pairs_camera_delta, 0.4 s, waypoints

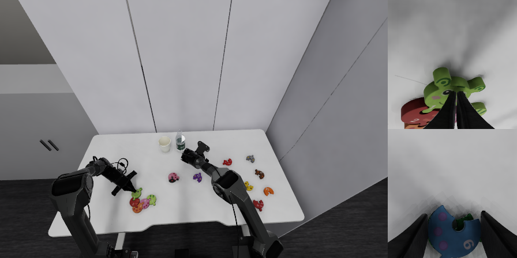R 56 187 998, 38 24 89, 74 50 -45, 49. L -313 320 870, 51 70 50, 66 -69 30, 0. Camera 880, 1 -69 -72

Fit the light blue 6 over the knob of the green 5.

R: position x=+2 y=-14 z=-16 rotation rx=+1.3 ry=-0.8 rz=+1.0 grip=-11 | L: position x=-1 y=+4 z=+2 rotation rx=-0.3 ry=-0.3 rz=+0.6
